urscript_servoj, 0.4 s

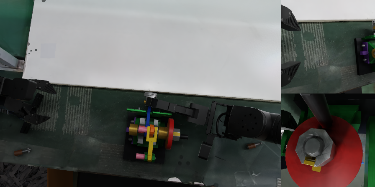R joints -84 -51 139 -106 41 0 -34, 339 -12 39, 20 95 -24, -8 26 96, 40. L joints -100 95 -115 -126 19 16 -64, 299 293 71, -1 -40 -92, -99 12 -3, 69. Camera 203 9 893, 18 2 -98, 9 -100 0
servoj([-1.4620, -0.8947, 2.4235, -1.8416, 0.7191, -0.0021, -0.6015]) # right
rq_move(161) # right
servoj([-1.7513, 1.6665, -2.0114, -2.1929, 0.3294, 0.2809, -1.1185]) # left
rq_move(92) # left

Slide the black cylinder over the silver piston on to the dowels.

rq_move(255) # right
servoj([-1.5816, 1.8862, -1.8763, -2.1884, 0.1838, -0.0003, -1.0485]) # left
rq_move(89) # left
